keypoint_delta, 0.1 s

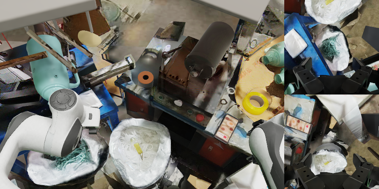R 388 809 279, -13 99 7, -22 4 -98, 85. L -246 845 354, -12 98 14, 2 14 -99, 85. Camera 1147, 0 85 53, 100 0 0

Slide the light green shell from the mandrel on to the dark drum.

R512484511484495506480496507 L510502498485503522469482516
